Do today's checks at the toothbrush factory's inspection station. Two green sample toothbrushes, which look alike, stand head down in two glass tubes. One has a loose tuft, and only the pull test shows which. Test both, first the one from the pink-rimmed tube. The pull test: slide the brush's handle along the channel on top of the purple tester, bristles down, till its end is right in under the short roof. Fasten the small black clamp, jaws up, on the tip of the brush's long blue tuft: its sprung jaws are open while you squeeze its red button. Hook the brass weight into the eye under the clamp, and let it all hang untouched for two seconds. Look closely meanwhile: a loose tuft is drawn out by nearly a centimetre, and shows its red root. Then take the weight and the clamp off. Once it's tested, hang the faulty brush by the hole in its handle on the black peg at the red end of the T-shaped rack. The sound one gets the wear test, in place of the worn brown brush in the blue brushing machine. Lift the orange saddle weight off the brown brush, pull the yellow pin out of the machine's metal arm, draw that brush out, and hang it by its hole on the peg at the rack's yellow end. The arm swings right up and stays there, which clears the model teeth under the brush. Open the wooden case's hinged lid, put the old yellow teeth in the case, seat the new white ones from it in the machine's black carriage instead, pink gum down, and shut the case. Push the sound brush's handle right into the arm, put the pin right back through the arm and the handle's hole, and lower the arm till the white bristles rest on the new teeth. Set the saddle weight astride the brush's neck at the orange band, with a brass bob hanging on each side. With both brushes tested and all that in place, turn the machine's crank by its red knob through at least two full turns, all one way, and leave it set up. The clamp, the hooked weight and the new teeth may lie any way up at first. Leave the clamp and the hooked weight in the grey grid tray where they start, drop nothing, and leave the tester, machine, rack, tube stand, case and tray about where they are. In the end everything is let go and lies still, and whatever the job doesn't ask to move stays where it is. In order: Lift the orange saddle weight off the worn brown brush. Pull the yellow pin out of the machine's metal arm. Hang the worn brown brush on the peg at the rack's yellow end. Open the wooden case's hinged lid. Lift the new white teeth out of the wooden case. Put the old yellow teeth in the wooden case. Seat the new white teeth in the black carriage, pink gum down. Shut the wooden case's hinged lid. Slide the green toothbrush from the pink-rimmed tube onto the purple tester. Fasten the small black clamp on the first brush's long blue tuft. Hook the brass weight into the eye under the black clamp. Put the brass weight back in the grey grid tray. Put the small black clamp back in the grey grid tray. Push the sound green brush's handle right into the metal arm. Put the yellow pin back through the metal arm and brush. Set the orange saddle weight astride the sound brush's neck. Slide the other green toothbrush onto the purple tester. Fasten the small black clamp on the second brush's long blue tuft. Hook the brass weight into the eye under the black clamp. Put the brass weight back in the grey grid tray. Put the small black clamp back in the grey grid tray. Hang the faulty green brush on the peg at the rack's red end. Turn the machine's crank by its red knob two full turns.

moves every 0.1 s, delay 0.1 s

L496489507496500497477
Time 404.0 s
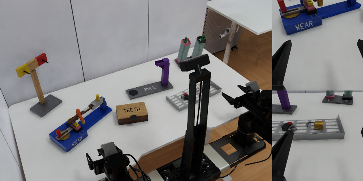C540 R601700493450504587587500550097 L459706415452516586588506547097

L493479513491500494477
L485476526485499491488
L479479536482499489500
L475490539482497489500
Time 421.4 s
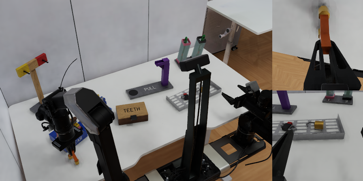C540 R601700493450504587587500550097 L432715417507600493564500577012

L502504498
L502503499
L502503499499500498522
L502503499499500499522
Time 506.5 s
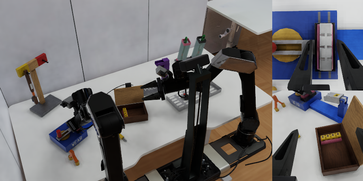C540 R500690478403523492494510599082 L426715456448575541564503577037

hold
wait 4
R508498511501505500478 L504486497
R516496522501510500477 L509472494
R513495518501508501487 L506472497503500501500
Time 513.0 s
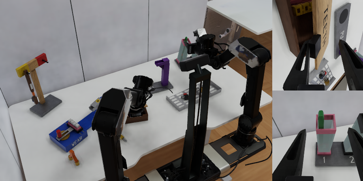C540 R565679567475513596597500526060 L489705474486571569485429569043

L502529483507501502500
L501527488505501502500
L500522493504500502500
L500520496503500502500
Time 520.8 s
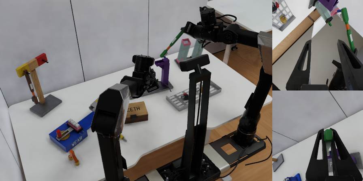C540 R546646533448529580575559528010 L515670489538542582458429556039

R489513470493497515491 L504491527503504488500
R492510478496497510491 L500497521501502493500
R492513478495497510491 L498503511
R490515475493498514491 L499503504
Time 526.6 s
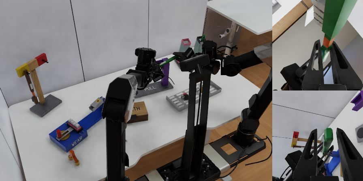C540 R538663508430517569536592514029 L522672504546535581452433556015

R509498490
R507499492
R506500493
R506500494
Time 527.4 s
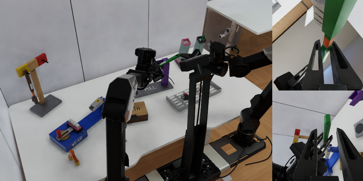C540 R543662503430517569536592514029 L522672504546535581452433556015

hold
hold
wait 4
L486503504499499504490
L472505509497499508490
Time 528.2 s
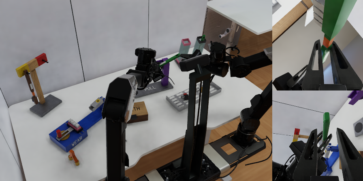C540 R543662503430517569536592514029 L521672504546536581453432557015

L475502509498498505490
L473503511498497506490
L470507512496498509490
L465508515496497509490
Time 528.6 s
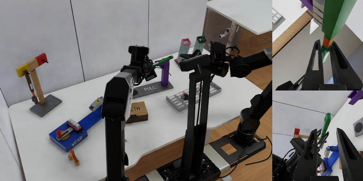C540 R543662503430517569536592514029 L510675507539545580461430559015

L466511518496497510490
L467515519494497512490
L470515519495497511490
L474514518495497509490
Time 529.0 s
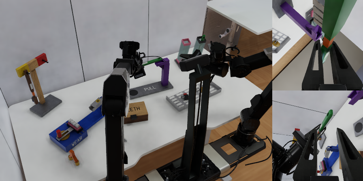C540 R543662503430517569536592514029 L498678513529555578470428562015

L478514516496498508490
L481512514497498507490
L485511511497498505490
L493509510497499504490
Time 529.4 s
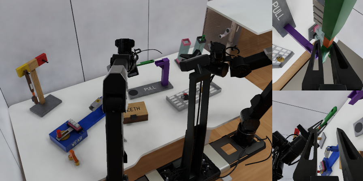C540 R543662503430517569536592514029 L491682518522561576475428565015

L499509509498499504490
L502509508499500503490
L502509506499500503490
L502507506499500503490
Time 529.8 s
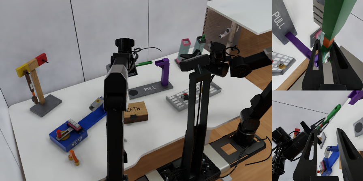C540 R543662503430517569536592514029 L491685521518563575477428566015

L503506506499500503490
L503506506499500503490
L503505504
L501503502
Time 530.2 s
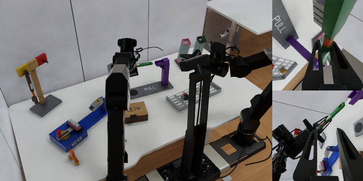C540 R543662503430517569536592514029 L491687522516565575479428567015

hold
hold
hold
L504499501
L508499501
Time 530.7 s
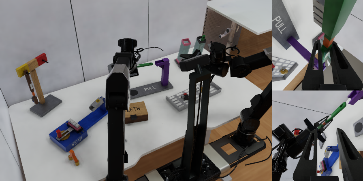C540 R543662503430517569536592514029 L492687523515565574480428567015

L508500501
L504501500
L506501503
L512501505
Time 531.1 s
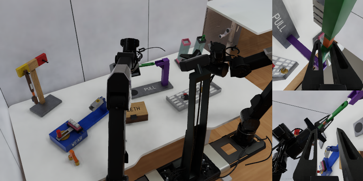C540 R543662503430517569536592514029 L494687523515565574480428567015

L516503506
L515506505
L513507505
L512506505499500499490
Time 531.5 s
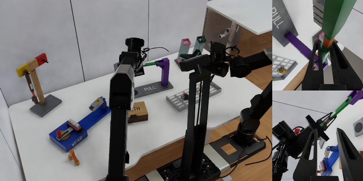C540 R543662503430517569536592514029 L499688525516565575480428567015

L512504505
L510504505
L509504504500500499490
L508504503
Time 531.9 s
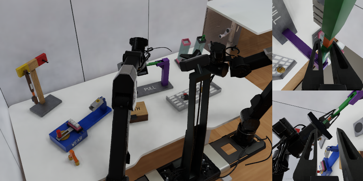C540 R543662503430517569536592514029 L503688527516565575480428567015

L508503503
L508503503
L507503503
L503503501
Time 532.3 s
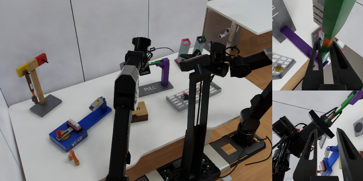C540 R543662503430517569536592514029 L506688527517564575479428566015

L501503500
L500503500
L500503500
L501502500
L500502500
L500502500
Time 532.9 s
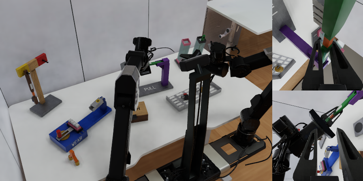C540 R543662503430517569536592514029 L506688528517564575479428566015

L500502500
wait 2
L504502502500500498490
L507502503
L508502504501500498490
L508501503
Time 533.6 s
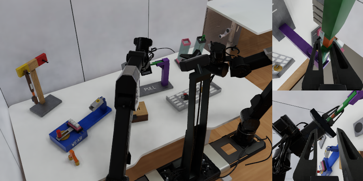C540 R543662503430517569536592514029 L507689528518564575478429566015

L508501503501500498490
L508500503
L506500502
L503499501
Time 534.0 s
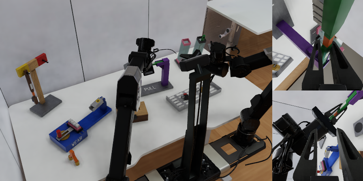C540 R543662503430517569536592514029 L510689529518563575476429566015

L503500501
L504500501501501499522
L504500501501501499522
L502499500501500499515
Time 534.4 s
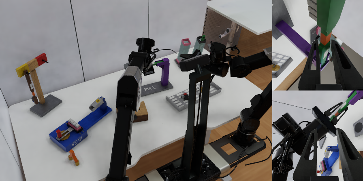C540 R543662503430517569536592514029 L510690530519563576476428566034

L500497499
L499497499
L499496500
L500496500
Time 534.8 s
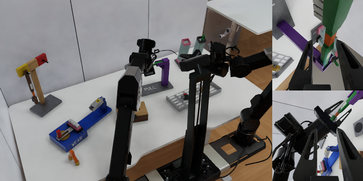C540 R543662503430517569536592514029 L511690530519563575476429566035

hold
hold
hold
hold
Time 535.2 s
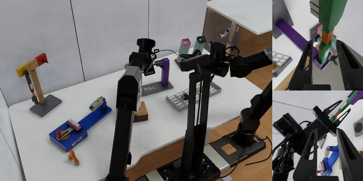C540 R543662503430517569536592514029 L511690530519562576475428565035

hold
hold
R501504501501496495533 L495492490
R501509502502492491533 L491483480
R503509505503491490519 L482478474500502499500
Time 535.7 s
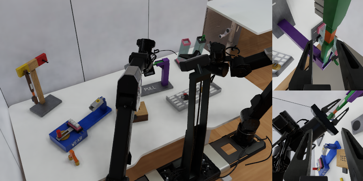C540 R543664502426521564541589518058 L510689526519564574476430567035

R503509505503490490500 L476477473501504497500
R503507505502493492500 L473483478501503498500
R503507505502494493500 L471489480501503498500
R502508504502492491500 L469493480501505497500
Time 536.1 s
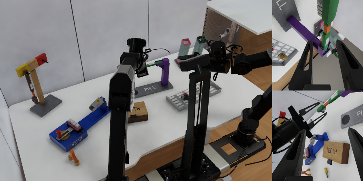C540 R543668503422529555549583527061 L502684518527563573478430568035

R502509504502492491500 L464496479500505497500
R502508505502492491500 L463495480500505497500
R502509504502491491500 L464495480500505497500
R502509505502492491500 L464497480499504497500
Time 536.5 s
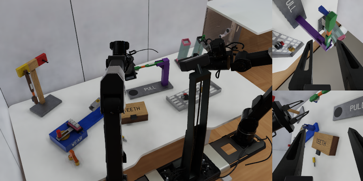C540 R544672503419538544555575537061 L490683510538561569481432571035

R502510505502492491500 L464498480499504497500
R502510505502491491500 L464497480500505497500
R502510505502492491500 L465498481500504497500
R502511505502491489500 L464500481499504496500
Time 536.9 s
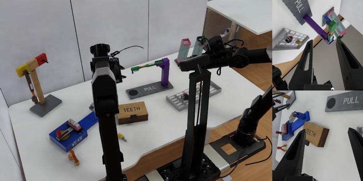C540 R545676504419547535559566547061 L477682502546560565484433572035

R501513504503488488500 L465502481498505496500
R501508505502493492500 L474501490498502498500
R501509505501493491500 L487503498
R501512503502488488500 L497503501
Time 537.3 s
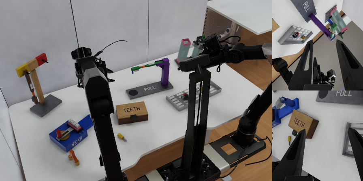C540 R545680504422558525560555558061 L468682497551559562485435574035

R502515505502487487500 L499502501
R502515506502487486500 L499502501
R502514506502487486500 L500501501
R501514505502486487500
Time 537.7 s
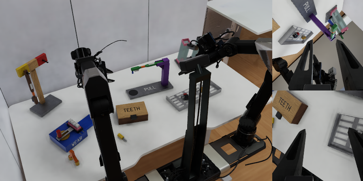C540 R546686505432572513556541572061 L468682497551559562485435574035

R501515505502486487500
R502515505502487486500
R501515505503487486500
R501515504503486486500
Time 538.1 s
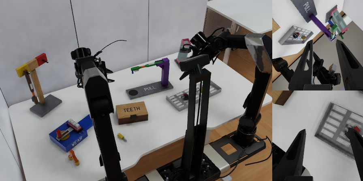C540 R548692506445583504547527584061 L468682497551559562485435575035

R501515503502486486500
R500515502502486486500
R500515503503486486500
R500515503503485487500
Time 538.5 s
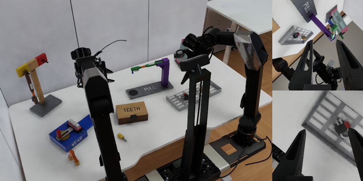C540 R549698507463593498533515593061 L468682497551559562485435574035

R500515503502485487500
R501516503502486486500
R501516502503486486500
R501516502503485486500
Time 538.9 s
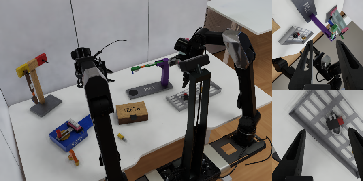C540 R550704508482598497515506599061 L468682497551559562485435574035

R500515502502485486500
R500515503502486487500
R499510502501491492500
R500508501501493493500
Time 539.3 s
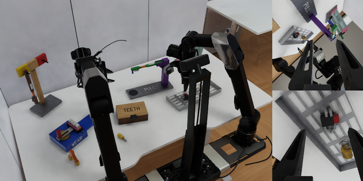C540 R551709509499600498499502600061 L468682497551559562485435574035

R501508502502492492500
R500508501502491493500
R499507500501493494500
R500506500501494494500
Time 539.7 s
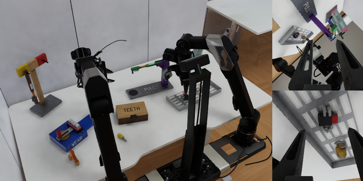C540 R552712509509600501489500599061 L468682497551559562485435574035

R500507502501493494500
R500509502501492493500
R499506501501495496500
R499503499
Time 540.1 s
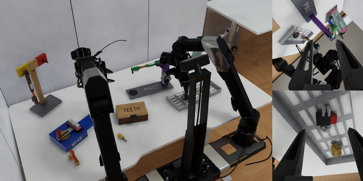C540 R552715510517598503480500598061 L468682497551559562485435574035

R499500500
hold
hold
R505508503500500500489
R509515505500501499489
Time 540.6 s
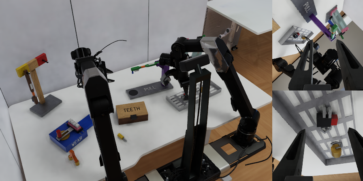C540 R552715510517598504480500598059 L468682497551559562485435574035

R510513504500502499494
R507511503
R505510502
R505511502
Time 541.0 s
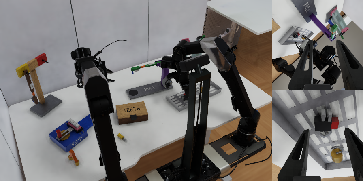C540 R554721511517598504481500598051 L468682497551559562485435574035

R504508502
R503506501
R502506501
R502507501
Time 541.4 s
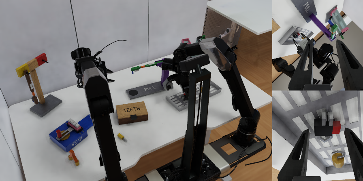C540 R555724511518598504481500598051 L468682497551559562485435574035

R503507502
R503506502
R502503502
hold
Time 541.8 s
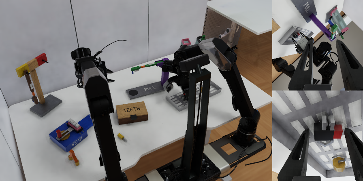C540 R556726511518598503481500598051 L468682497551559562485435574035

R500500501500501499465
R500500501500501499465
R500500501500500500479
R501501501500500500489
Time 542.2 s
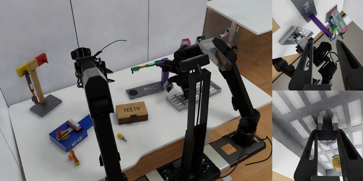C540 R556726511518598504481500598028 L468682497551559562485435574035

R501501501500501500489
R500500500500501500489
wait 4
R500489500
R500478500
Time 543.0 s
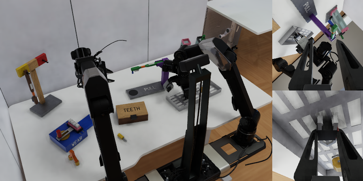C540 R556725511519598503481501598027 L468682497551559562485435574035

R498472501
R498471501
R498482501
R499493500
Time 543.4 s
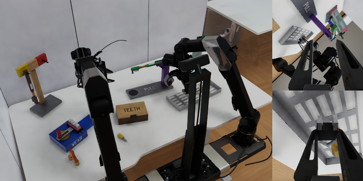C540 R556715512518598503481500598027 L468682497551559562485435574035

hold
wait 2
R493498499502502504490
R486497499504505508490
R479496500506507512490
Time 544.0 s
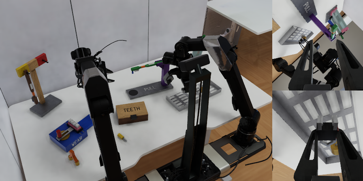C540 R555715512515599505484497599027 L468682497551559562485435574035

R477496501507509514490
R477496501508509515490
R478495501508509515490
R478495501508509514490
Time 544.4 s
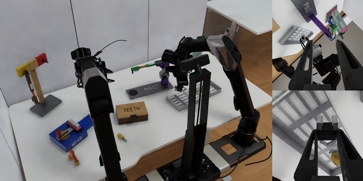C540 R544713513495599516502484599027 L468682497551559562485435574035

R477496501508509514490
R477496501508509514490
R477496501508509514490
R477496501509509514490
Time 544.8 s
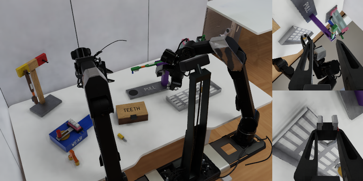C540 R535712514479594529521476595027 L468682497551559562485435574035

R478496501508509514490
R478496500508509514490
R478496501508509514490
R477498500508508514490
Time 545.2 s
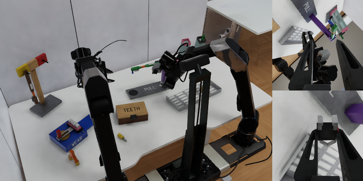C540 R526710515467584543540471587027 L468682497551559562485435574035

R477499501508509514490
R477499500508509514490
R477498500508509513490
R477499500508509513490
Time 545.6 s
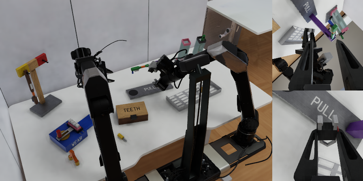C540 R517708517458570558559472576027 L468682497551559562485435574035

R477499500508509514490
R477499499507509513490
R477499499507509513490
R476498500508509514490
